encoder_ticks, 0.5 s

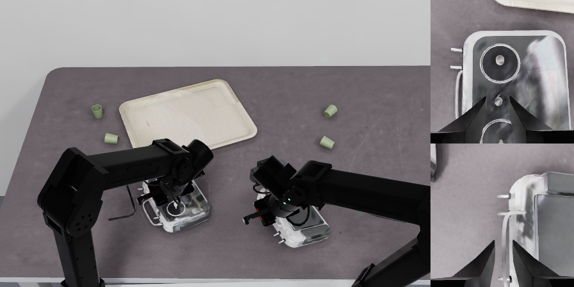R joints 49 76 49 -41 11 22, 216 -106 79, 37 17 -91, 41 -91 0, 19. L joints -42 97 64 -47 -24 -67, 294 139 59, 39 21 -90, 47 -88 0, 25. Camera -392 40 979, 68 -2 -73, -2 -100 0
2601,2908,2608,1580,2169,2302,19,1575,3151,2774,1517,1772,1291,25

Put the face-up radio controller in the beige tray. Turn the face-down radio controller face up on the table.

2599,2909,2608,1584,2167,2299,0,1574,3154,2775,1518,1772,1291,0
